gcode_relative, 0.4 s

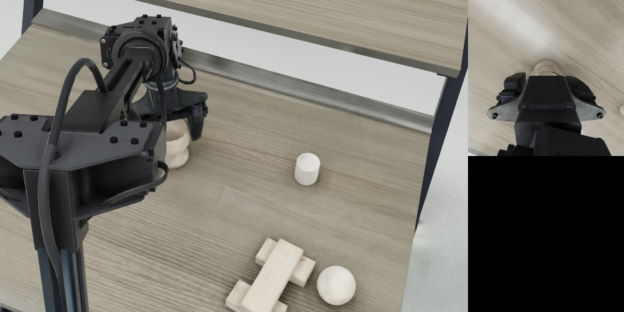R 364 123 49, 1 0 -100, 61 -79 1, 56. Camera -20 -124 593, 56 23 -80, 38 -92 0

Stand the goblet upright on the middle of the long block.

G91 G1 X0.5 Y-0.9 Z0.1 A0.0 B0.0 C0.0 S2.4
